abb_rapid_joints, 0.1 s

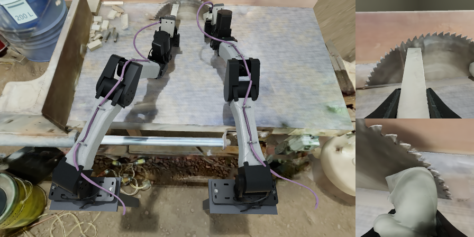R joints 4 175 147 7 -5 -2, 751 -189 28, 92 14 -36, 15 -99 0, 33. L joints -24 167 118 49 -15 1, 677 -3 76, 99 -16 1, -16 -99 -1, 23. Camera -63 -41 726, 41 0 -91, 2 -100 0
T_ROB_R: MoveAbsJ [3.7,174.7,146.8,6.8,-4.5,-1.7], vmax, fine, tool0;
T_ROB_R: g_MoveTo 32.6;
T_ROB_L: MoveAbsJ [-23.6,166.6,118.1,49.0,-14.6,0.5], vmax, fine, tool0;
T_ROB_L: g_MoveTo 23.3;

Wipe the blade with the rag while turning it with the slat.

T_ROB_R: g_MoveTo 0.0;
T_ROB_L: MoveAbsJ [-23.0,166.8,119.6,48.7,-15.4,0.5], vmax, fine, tool0;
T_ROB_L: g_MoveTo 0.1;
